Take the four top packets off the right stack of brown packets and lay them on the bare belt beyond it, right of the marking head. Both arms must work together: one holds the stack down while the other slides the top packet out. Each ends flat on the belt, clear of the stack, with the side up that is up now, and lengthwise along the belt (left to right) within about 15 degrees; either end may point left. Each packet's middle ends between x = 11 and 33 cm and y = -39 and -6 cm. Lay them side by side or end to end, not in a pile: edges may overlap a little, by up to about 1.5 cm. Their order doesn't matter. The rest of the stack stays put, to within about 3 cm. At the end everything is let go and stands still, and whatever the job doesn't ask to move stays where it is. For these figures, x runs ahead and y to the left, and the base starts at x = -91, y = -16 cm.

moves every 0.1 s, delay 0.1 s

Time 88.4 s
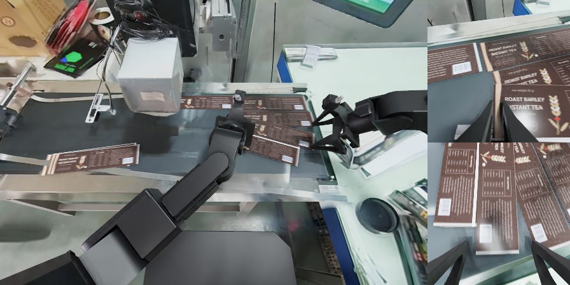C560 R566615319446582518531499595077e632549252 L516619335527559576595495470012e444605252

R498505499 L491492488503501505495
R497505500 L487494480503501506495
R496504499 L486497477502501506500
R497504499 L491495479503502504500
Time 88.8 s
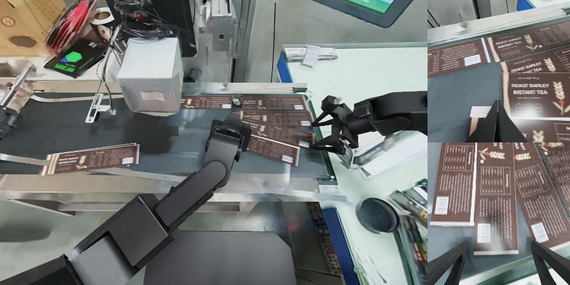C560 R566616319446582518530499595077e632549253 L511618329523560577595503470000e440605250

R497504498 L495494489503501502500
R497503498 L496495491501500501500
R497503498498499501500 L495495492502500502500
R497503498 L495495490502501502500
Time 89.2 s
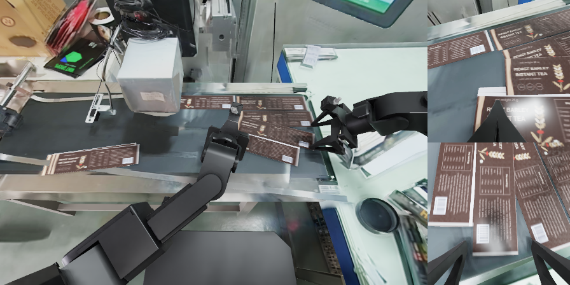C560 R566617319446582517530499595077e632549253 L509617324521559578595508469000e437605247

R497503499 L495498492
R498503499 L498499497
R499504499 L500502499
R499505499 L500504500
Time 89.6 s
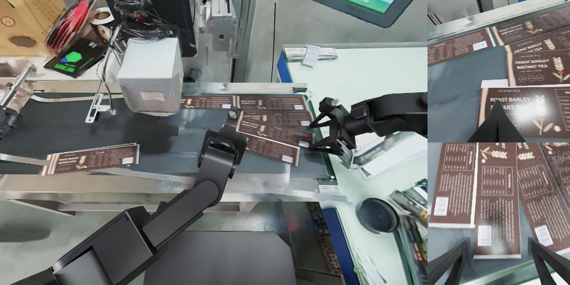C560 R565618319445582517529500596077e631550254 L507617322520558579594510469000e435606245

R500504498 L500506499
R500503498 L500507499
R500502498 L500506499
R499502498 L500504499
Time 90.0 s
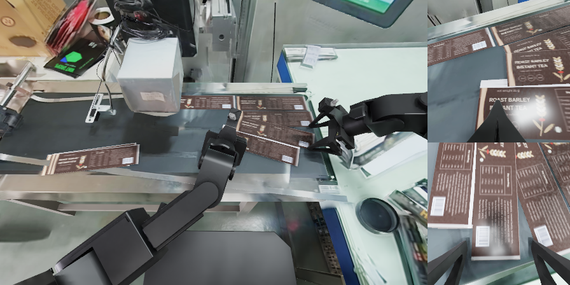C560 R566619319445582517530500596077e631550254 L507619322520558579594510469000e435606244

R499502498
R500501498
hold
hold
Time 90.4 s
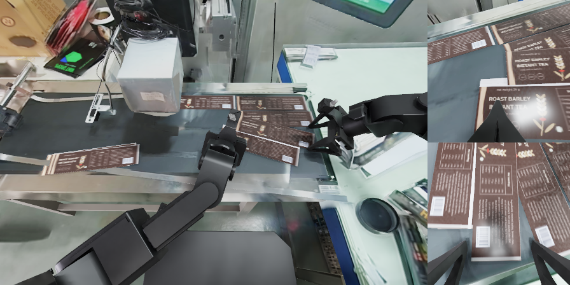C560 R565619319445582517530501596077e631551254 L507619322520558579594509469000e435606244

hold
R500501498
R499502496
R499503496
R499502497
R499501498501499500495
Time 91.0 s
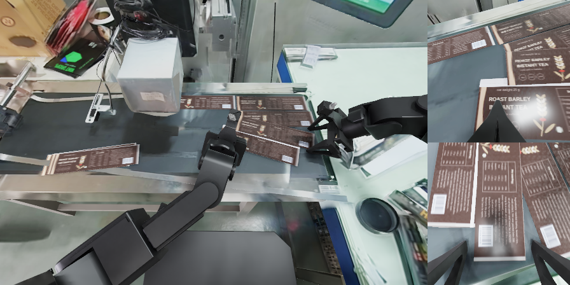C560 R565620318445582516529501596077e631551253 L507619322521558579594509469000e435606244

R499501498500499500495
R499501497500500500492
R498500498500500500492
R498500497499499500492
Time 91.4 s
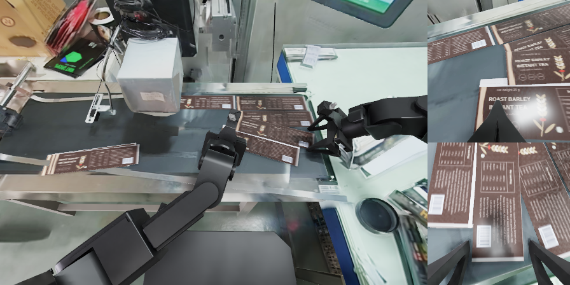C560 R565620319445582517530500595069e631551253 L507619322520558579595509469000e435606244

R498500497499499500492
R498500498500500500492
R498500498500500500492
R498500497499499500492
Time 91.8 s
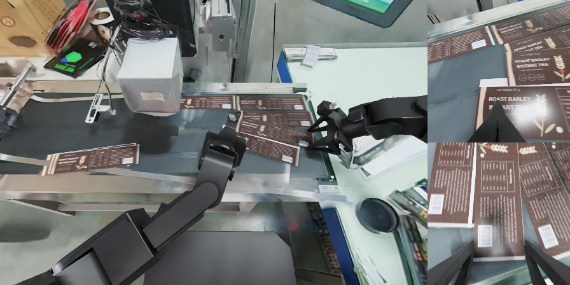C560 R565620319445582517530500595060e631551253 L507619322520558579595509469000e435606244

R498500496499499500495
R499501498500500500495
R499500498500500500506
R499501497
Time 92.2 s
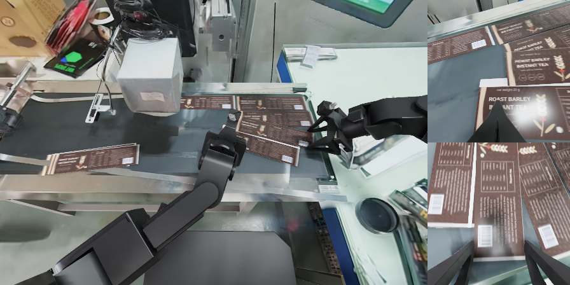C560 R565620319445582517530500595060e631551253 L507619322520558579595509469000e435606244

R500501498
R500501498
R500501498
R500501498
R500501498
R500501498
R500501498
R500501498
R500501498
R500501498
R500501498
R500498498
R500495498
R501491499
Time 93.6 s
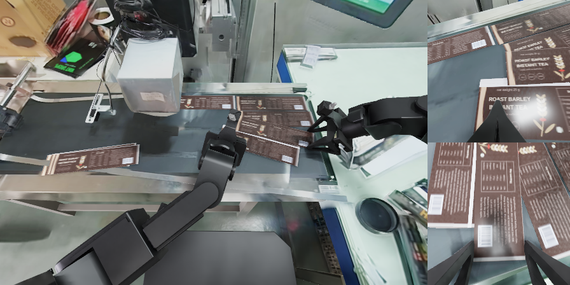C560 R565620319445582517530500595060e631551253 L507619322520558579595509469000e435606244

R500488501
R499484506
R500482511
R501483512
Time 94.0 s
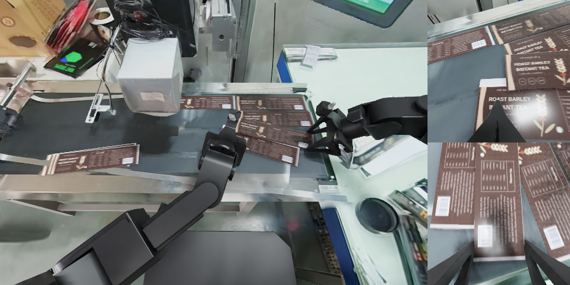C560 R565620317445582515530503595060e631551253 L507619322520558579595509469000e435606244

R501486511503500500500
R501490508
R501490508
R501489508
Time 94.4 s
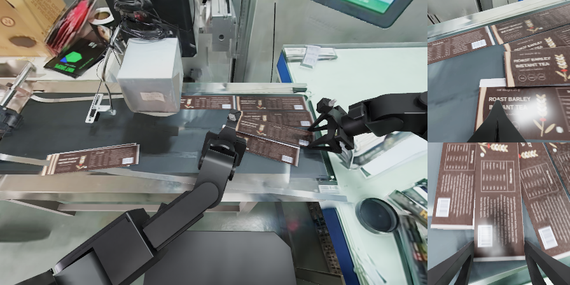C560 R565618318446583515529502596060e631551254 L507619322520558579595509469000e435606244

R501489508
R501492506
R501495503
R501497502
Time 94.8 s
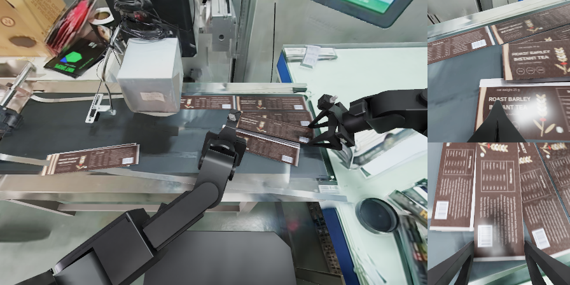C560 R565617320446582516529501596060e631550254 L507619322520558579595509469000e435606244

R501497502
R501498501
R501498501
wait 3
R493497510500498500500 L500494501
R487495521501497500500 L500488502
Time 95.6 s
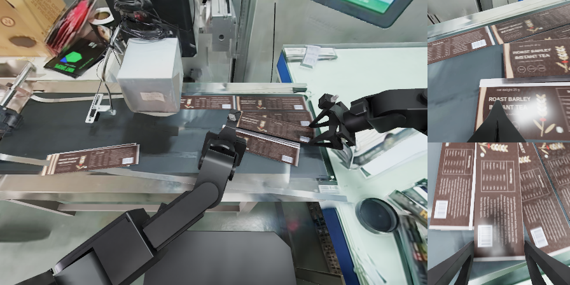C560 R565616320446583516529501596060e630550255 L507619322520558579595509469000e435606244

R477495530501497501500 L499482489
R473501526499496501500 L499477477
R474503522499496501500 L500475470504501499500
R474503521499497500500 L498472471505501498500
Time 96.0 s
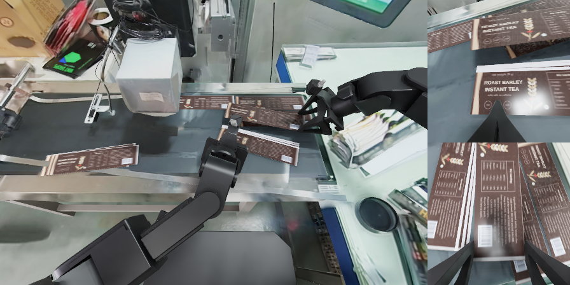C559 R560610334444581514522499598060e629550269 L511617318518562576595511469000e439605244

R471504519499497499500 L496469474505500497500
R469504516499497500500 L495470474505500497500
R466504513499496500500 L496473479505501497500
R467505512499496499500 L495475485505500498500
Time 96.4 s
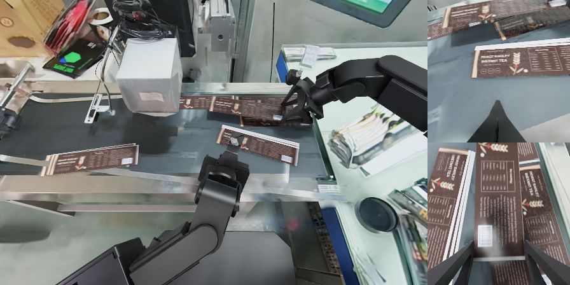C559 R549610341443581511517498599060e621552278 L510613305518562576594510469000e438606235

R467505511499496499500 L495476490506500498500e497500487
R465505508499496500500 L497480497505500497500e499500492
R465507507499496499500 L496483504504499498500
R468508505499496499500 L496481511506499498500
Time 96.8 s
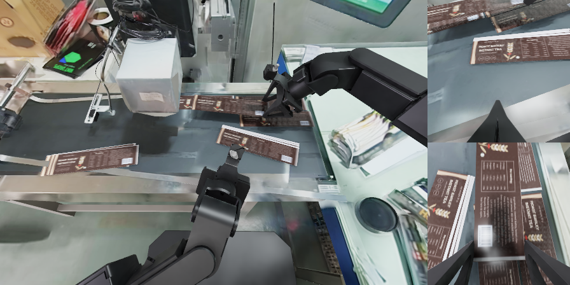C559 R536609345442581508511499599060e612554286 L510612298519563576594510468000e437606229

R466508504500496499500 L496480511506499498500
R469509503500497498500 L496481511505499498500
R470508501499497499500 L496480511506499498500
R478506502 L496485510505499499500
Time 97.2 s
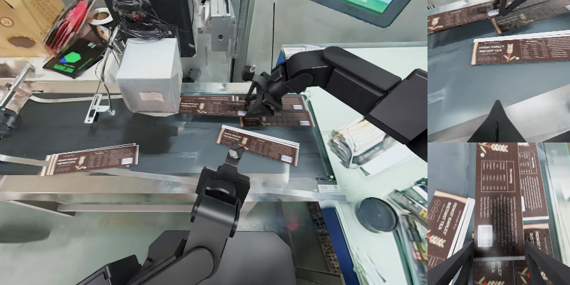C559 R523611345442581504505498600060e604556292 L509610298519562576594509469000e437606229

R484507502499498499500 L497490508503499500500
R487508501 L498494505
R486508500500499499500 L499497502
R487507499
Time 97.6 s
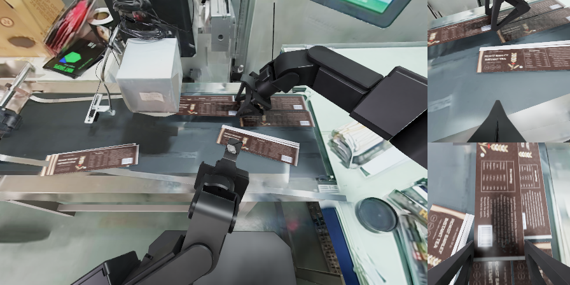C559 R517612346442581503503498600060e599557295 L509607301519559578595510470000e437606231

R490506499499499499500
R495510499
R497511499
R499513500
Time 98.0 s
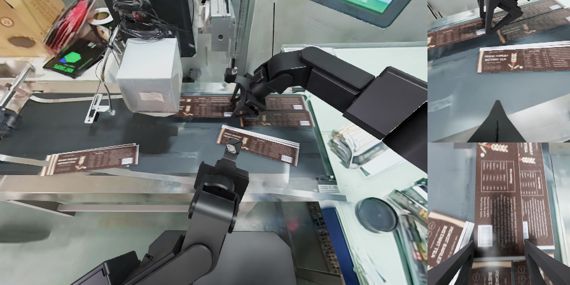C559 R514612346442581503502497600060e596558296 L509607301519559579595510470000e437606231

R498514499
R498512498
R497509497
R498508497
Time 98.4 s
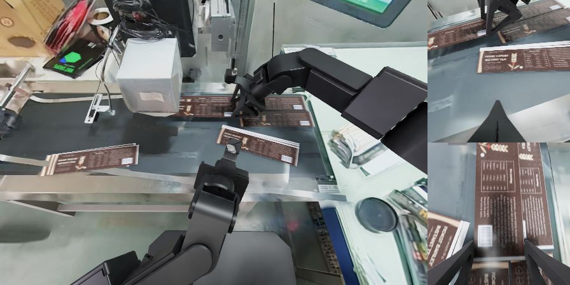C559 R514614347442582504502497600060e596558296 L509607301519559579595510470000e437606231

R498508497
R498508497
R498508497
R498507497
R499505497
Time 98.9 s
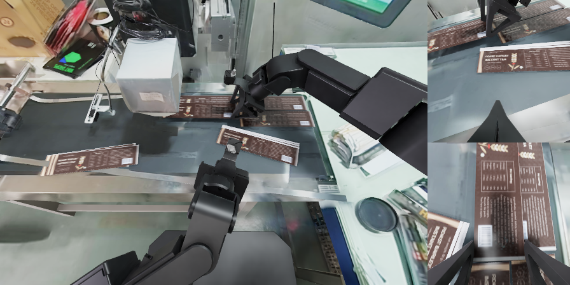C559 R514615347443582503502497600060e595558296 L509607301519559579595510470000e437606231

R500502499
hold
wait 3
R500500500500499500500
R499502499500498500500
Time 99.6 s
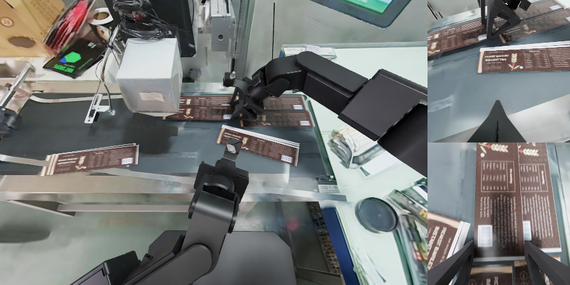C559 R514616346443582503502498600060e595559296 L509607301519559579595510470000e437606231

R499502500
R499501500500498500500
R500500500500498500514
R501499502500500500509
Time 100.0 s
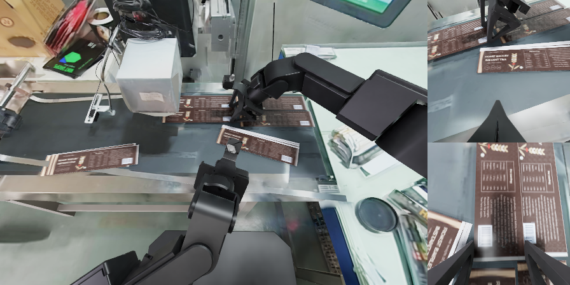C559 R514618345443582501499499600062e594559296 L509607301519559579595510470000e437606231

R501497502501500500505
R501497502
R500497501
R500497501
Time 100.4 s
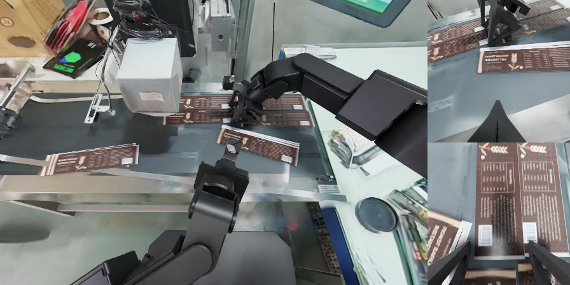C559 R514618346443582501499499600069e594559296 L509607301519559579595510470000e437606231

R501496501
R501495500
R500488501
R499482500
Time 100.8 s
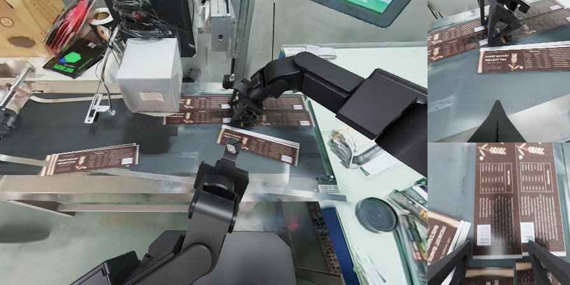C559 R514617346443582501499499600069e595558296 L509607301519559579595510470000e437606231

R510470489501505501510
R524463478501511501510
R532472468501509501506
R526483465500506502500
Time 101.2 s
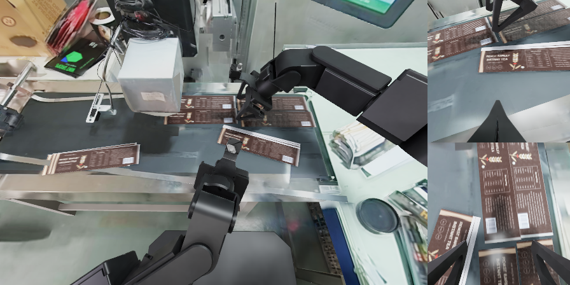C560 R516610338445584507511499599077e599559287 L504609297519559579595510469000e432608227

R520485467500506503500
R510488478501503503500
R514489478501503502500
R520489477500507501500
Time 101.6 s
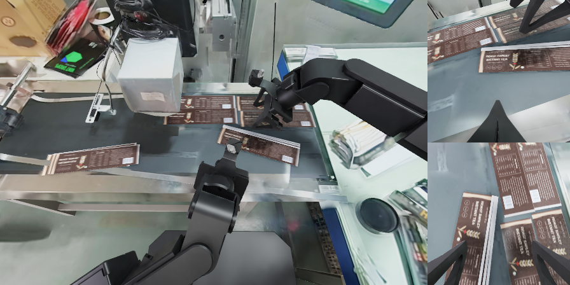C560 R524606329445583512520499598077e612559276 L504609297519559579595510469000e432608227

R526489468500507501500
R518493479500504501500
R514491479500504501500
R517490477500507502500
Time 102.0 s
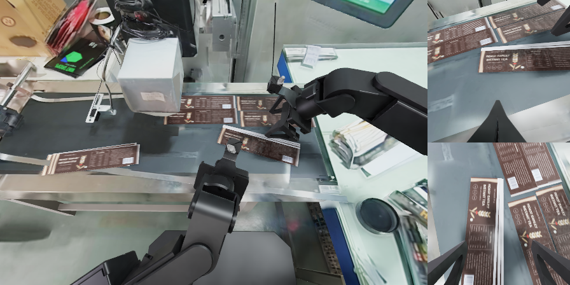C560 R533604321447583517530499595078e621557266 L504609297519559578595510469000e432608227

R525491467500507501500
R520494478500505500500
R513491479501503501500
R513490480501505502500
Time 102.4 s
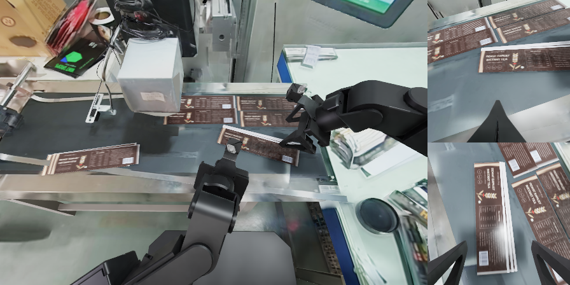C560 R541602313449583522539499592078e628554256 L504609297519559579595510469000e432608227

R519494475499505501500
R518494481500505500500
R510494486500503501500
R506494487500502501500
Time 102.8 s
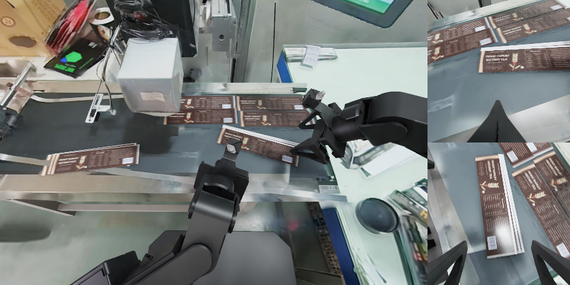C560 R547601307450583526545500589078e633550248 L504609297519559579595510469000e432608227

R507495490
R506495489500501500500
R506495491500502500500
R505495492
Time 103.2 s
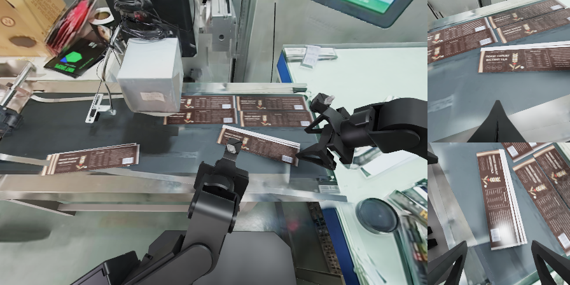C560 R550600304451583527548500588078e635548245 L504609297519559579595510469000e432608227

R505496492500501501500
R506496492500502501500
R504496492
R501496494
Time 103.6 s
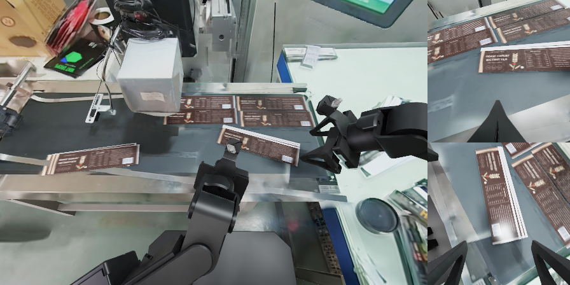C560 R552600302452583529550500586078e636546243 L504609297519559579595510469000e432608227

R499496497
R499496498
R499497498
R500498498
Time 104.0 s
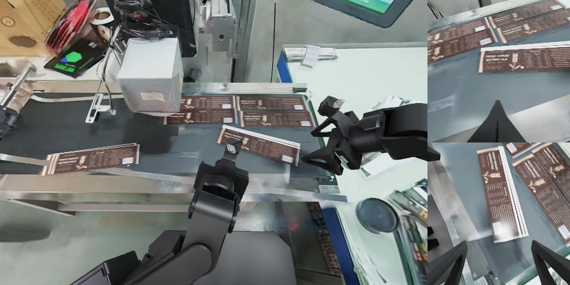C560 R552599301451582529550500586078e637545242 L504609297519559579595510469000e432608227

R501499498
R501498499
hold
hold
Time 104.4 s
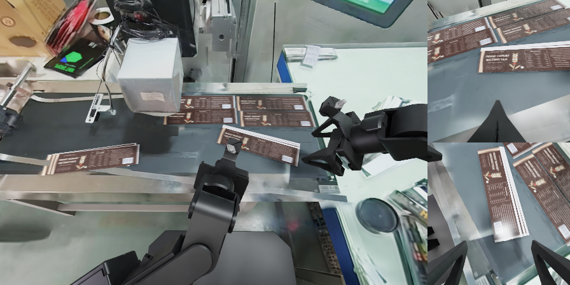C560 R552599301451582529550500586078e637545241 L504609297519559579595510469000e432608227

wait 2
L500499500500500500540
L500499500500500500540
L500499500500500500540
L500499500500500500540
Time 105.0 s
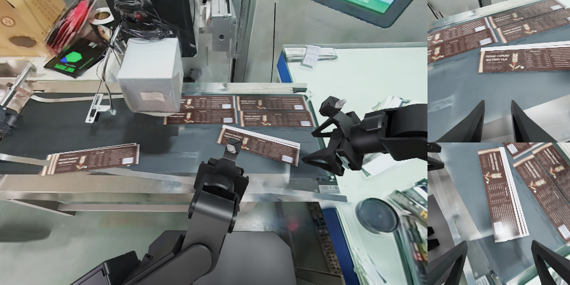C560 R552599301451582529550500586078e637545241 L504609297519559579595510469037e432608227

L500499500500500500536
L500499500500500500521
L500499500500500500507
hold
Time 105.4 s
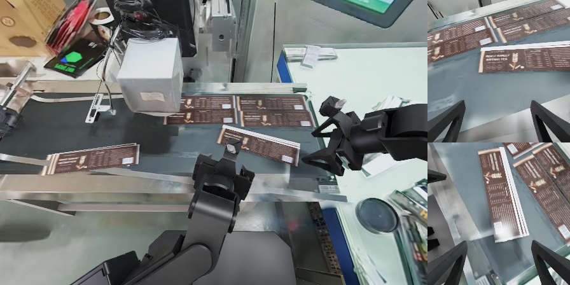C560 R552599301451582529550500586078e637545241 L504609297519559578595510469079e432608227

hold
hold
hold
hold
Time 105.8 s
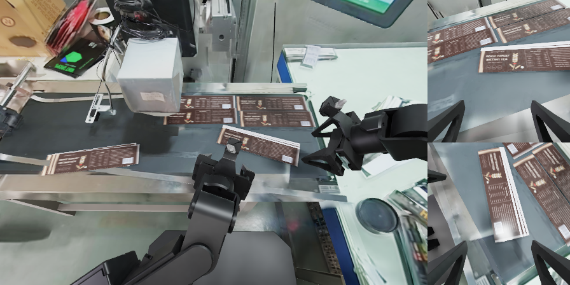C560 R552599301451582529550500586078e637545241 L504609297519559578595510469079e432608227

hold
hold
hold
hold
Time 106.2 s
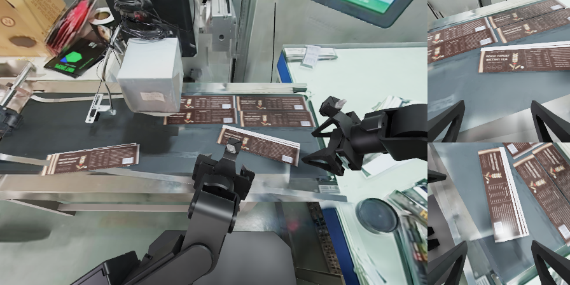C560 R552599301451582529550500586078e637545241 L504609297519559578595510469079e432608227

hold
hold
hold
hold
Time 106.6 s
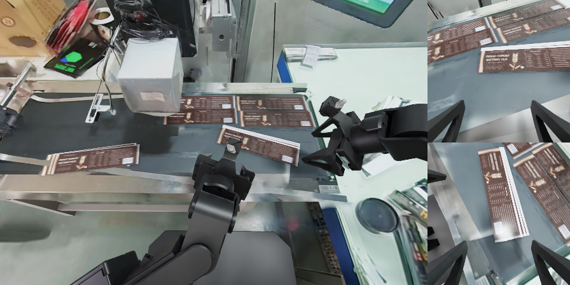C560 R552599301451582529550500586078e637545241 L504609297519559578595510469079e432608227

done
